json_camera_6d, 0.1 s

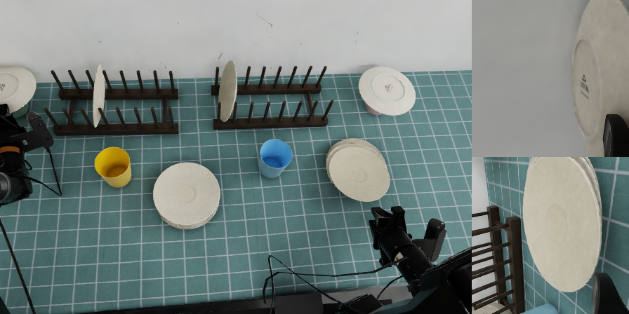R 316 137 881, -13 -45 88, -1 89 45, 27. L -530 -104 906, -38 -73 57, -1 61 79, 11. Camera 910, 9 -42 -90
{"right": {"position": [0.316, 0.137, 0.881], "rotation": [0.992, -0.049, 0.119, -0.010, 0.892, 0.453], "gripper": 0.027}, "left": {"position": [-0.530, -0.104, 0.906], "rotation": [0.927, -0.292, 0.238, -0.010, 0.613, 0.790], "gripper": 0.011}}

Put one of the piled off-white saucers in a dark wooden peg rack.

{"right": {"position": [0.316, 0.137, 0.881], "rotation": [0.992, -0.049, 0.119, -0.010, 0.892, 0.453], "gripper": 0.028}, "left": {"position": [-0.530, -0.102, 0.909], "rotation": [0.927, -0.296, 0.229, 0.006, 0.624, 0.781], "gripper": 0.000}}
